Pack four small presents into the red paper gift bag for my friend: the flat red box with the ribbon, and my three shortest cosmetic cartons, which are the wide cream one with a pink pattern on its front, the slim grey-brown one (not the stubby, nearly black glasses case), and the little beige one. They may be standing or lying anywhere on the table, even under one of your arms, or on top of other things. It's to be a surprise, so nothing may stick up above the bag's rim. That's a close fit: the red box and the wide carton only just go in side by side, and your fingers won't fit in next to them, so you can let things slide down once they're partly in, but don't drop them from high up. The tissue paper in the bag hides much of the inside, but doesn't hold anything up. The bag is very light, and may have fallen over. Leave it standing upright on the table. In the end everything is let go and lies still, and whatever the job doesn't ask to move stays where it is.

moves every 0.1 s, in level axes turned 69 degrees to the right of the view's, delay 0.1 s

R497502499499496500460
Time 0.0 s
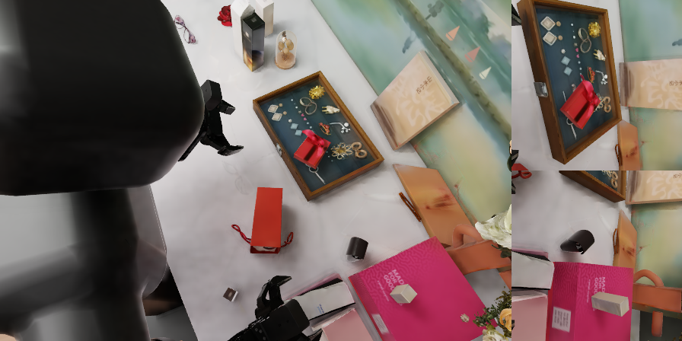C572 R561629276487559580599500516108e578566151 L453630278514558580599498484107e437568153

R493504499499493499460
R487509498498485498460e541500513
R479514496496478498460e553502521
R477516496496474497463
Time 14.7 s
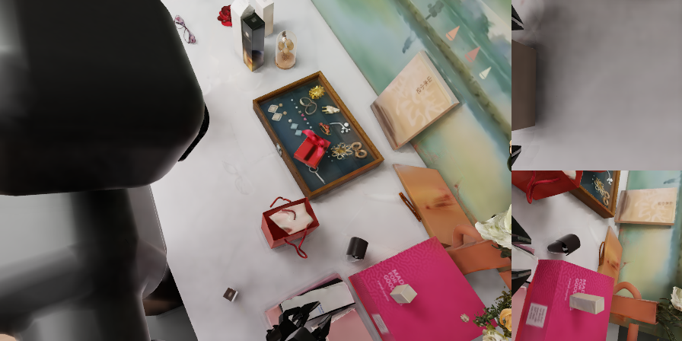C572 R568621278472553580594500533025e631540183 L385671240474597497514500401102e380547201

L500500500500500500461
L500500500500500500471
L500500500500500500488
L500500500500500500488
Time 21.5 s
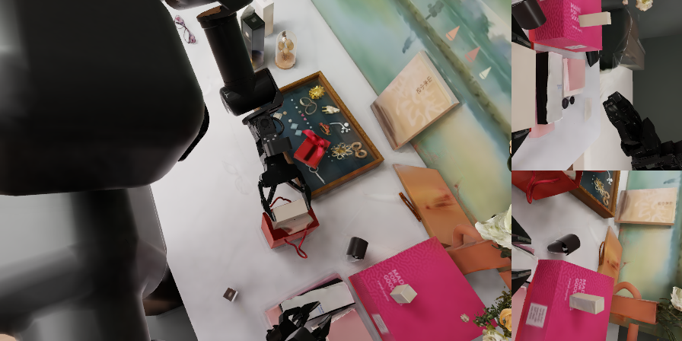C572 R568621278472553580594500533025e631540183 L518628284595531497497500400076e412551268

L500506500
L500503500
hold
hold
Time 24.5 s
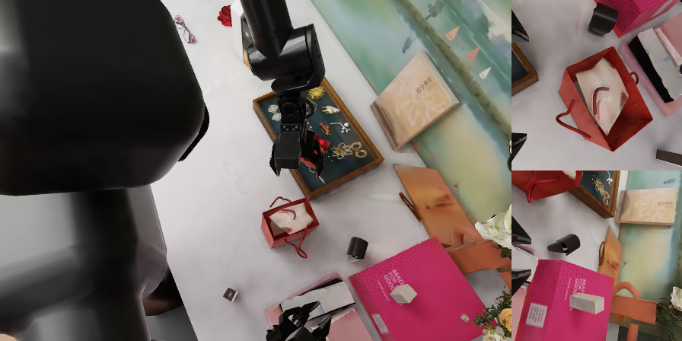C572 R568621278472553580594500533025e631540183 L492632300536593499448519417086e424513280

L480514517514512525500e538494511
L483514515513512524500
L483514515512512524500
L481514516512512524500
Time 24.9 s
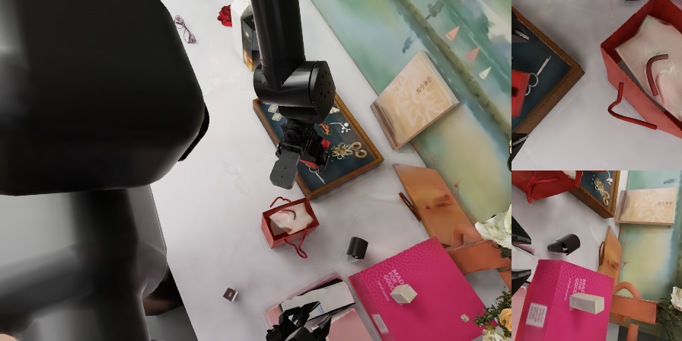C572 R568621278472553580594500533025e631540183 L484638307501599515428512431086e440511284

L483512513510510520500e525519504
L486511510509508516500e513523503
L492509503505503510500
L497506501502503506500
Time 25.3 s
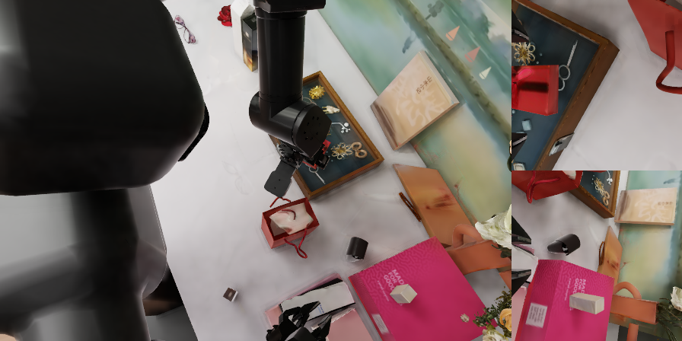C572 R568621278472553580594500533025e631540183 L479642311480594529419501441086e450516286

L497502504502501503500e497508500
L497501502e493507500
L500502498
hold
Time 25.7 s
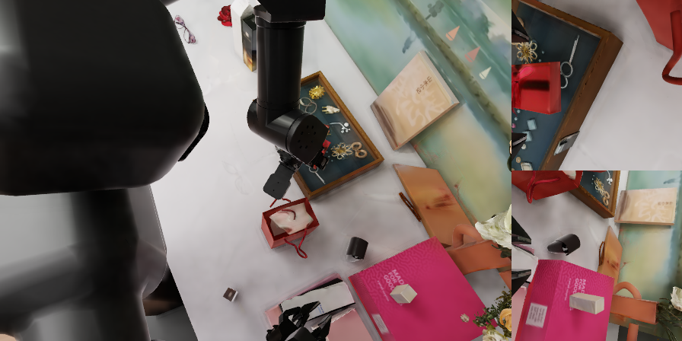C572 R568621278472553580594500533025e631540183 L478643312478593531419500442086e451518286

hold
hold
L499504501500500500506
L497509503500499500506
L495519507500499500505e488523500
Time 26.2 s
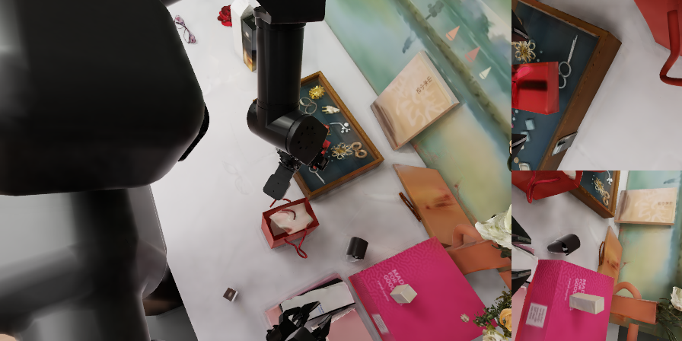C572 R568621278472553580594500533025e631540183 L477644313478593530419500441090e450521286

L494526509e485532499
L493528504
L496525503
L496517503
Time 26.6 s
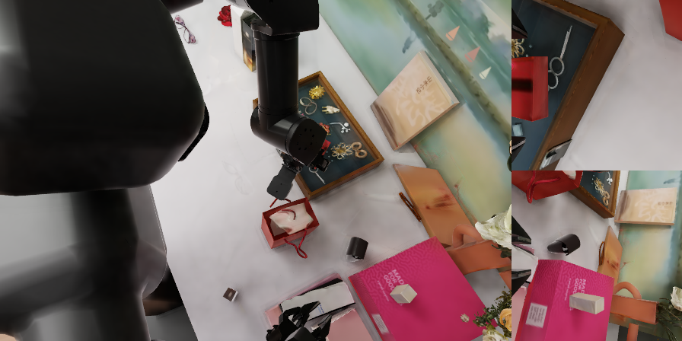C572 R568621278472553580594500533025e631540183 L476654316478593530419500441091e446530285

L497512502e487519496
L499507502e484517496
L498506498
hold
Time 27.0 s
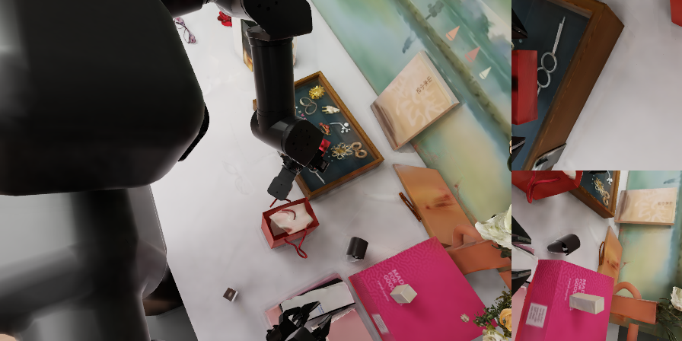C572 R568621278472553580594500533025e631540183 L475658316478593530419500441091e444535284

hold
hold
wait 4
L500500500500499500463
L500500500500499500463
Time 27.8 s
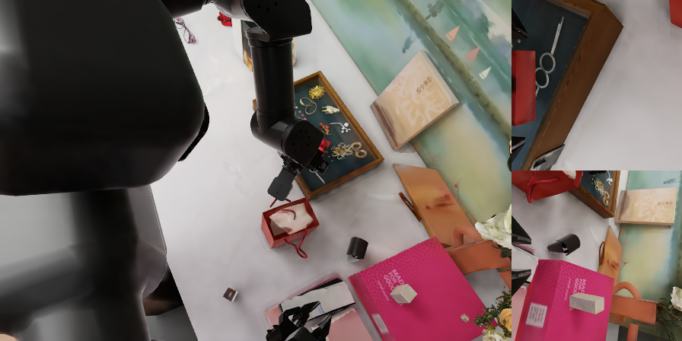C572 R568621278472553580594500533025e631540183 L475658316478593530419500441082e443536284

L499500500500500500473
L499501500500500500489
L499501500500500500490
L499501500500500500490
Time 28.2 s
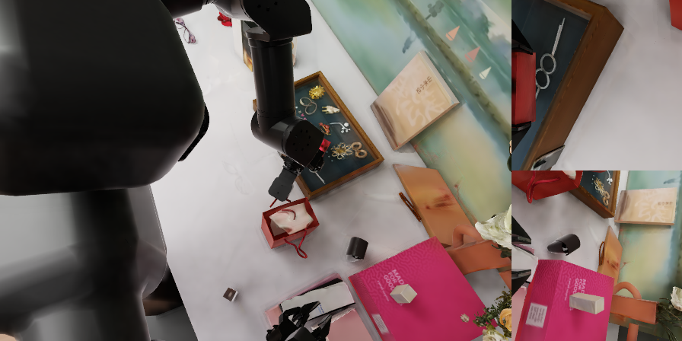C572 R568621278472553580594500533025e631540183 L475657317478593530420500441065e443535284

L499501500500500500490
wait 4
L499493499
L499485499
L502464500499499498490
L505448499498499496490e471465499
L512437498496497489490e456461493
